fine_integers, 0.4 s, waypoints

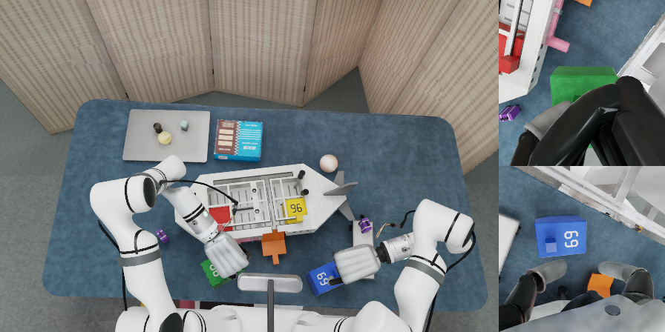R 160 -202 200, -12 23 -97, -42 87 26, 35, tips 3 96 125, -7 127 147, -14 80 85, -30 80 74, -46 82 67. L 186 99 226, 5 2 -100, -86 -51 -5, 18, tips 7 99 118, 27 116 143, 22 86 74, 40 82 70, 57 84 61. Camera -16 50 1337, 40 0 -92, 3 -100 1
16015,-20170,20046,6817,-29766,-3953,3455,258,9600,12459,-749,12725,14654,-1353,8038,8531,-2986,8043,7411,-4648,8201,6674,18635,9901,22636,-26923,15367,-450,1773,697,9864,11805,2729,11560,14257,2160,8616,7362,4036,8175,6966,5679,8360,6145

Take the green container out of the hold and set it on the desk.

16058,-20157,20039,6883,-29778,-3940,3976,268,9681,12336,-753,12575,14623,-1353,8038,8531,-2986,8043,7411,-4648,8202,6674,16861,11399,20305,-21663,22389,-637,0,702,9853,11827,2726,11482,14227,2160,8616,7362,4039,8173,6972,5681,8359,6150
